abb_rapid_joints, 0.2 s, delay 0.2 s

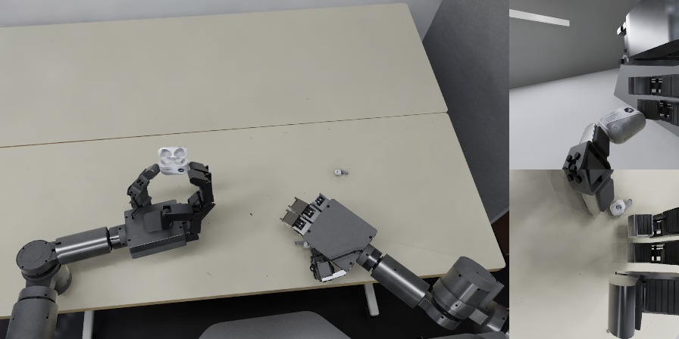R joints -112 81 -136 115 128 6 26, 355 -109 15, 19 9 -98, -95 -22 -20, 28, tips -60 -72 132, -64 -105 129, -41 -123 128, -6 -90 64. L joints -95 -76 -87 74 -102 -81 82, 452 149 190, 58 -7 81, -24 -97 9, 44, tips -57 84 127, -68 144 128, -37 150 126, -11 105 32. Camera 58 47 887, 48 -6 -88, -12 -99 0
T_ROB_R: MoveAbsJ [-111.7,80.9,-136.5,115.1,127.5,5.5,25.7], vmax, fine, tool0;
T_ROB_R: g_MoveTo 28.1;
T_ROB_R: Set_thumb [-59.9,-71.6,132.4];
T_ROB_R: Set_index [-64.4,-105.4,128.8];
T_ROB_R: Set_middle [-40.7,-123.1,128.3];
T_ROB_R: Set_ring [-5.7,-90.1,63.8];
T_ROB_L: MoveAbsJ [-95.1,-76.4,-86.9,73.6,-101.6,-80.6,81.8], vmax, fine, tool0;
T_ROB_L: g_MoveTo 43.7;
T_ROB_L: Set_thumb [-56.7,83.9,127.1];
T_ROB_L: Set_index [-68.5,144.2,127.5];
T_ROB_L: Set_middle [-37.4,150.0,126.2];
T_ROB_L: Set_ring [-11.1,104.9,32.4];

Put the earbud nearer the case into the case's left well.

T_ROB_R: MoveAbsJ [-121.4,93.6,-130.9,115.9,123.1,2.8,24.3], vmax, fine, tool0;
T_ROB_R: g_MoveTo 30.3;
T_ROB_R: Set_thumb [-59.9,-71.8,132.3];
T_ROB_R: Set_index [-64.3,-105.1,128.6];
T_ROB_R: Set_middle [-40.4,-122.3,127.7];
T_ROB_R: Set_ring [-5.7,-90.0,63.7];
T_ROB_L: g_MoveTo 42.5;
T_ROB_L: Set_thumb [-56.6,83.8,127.2];
T_ROB_L: Set_index [-68.6,144.6,127.6];
T_ROB_L: Set_middle [-37.4,149.9,126.1];
T_ROB_L: Set_ring [-11.2,104.9,32.3];
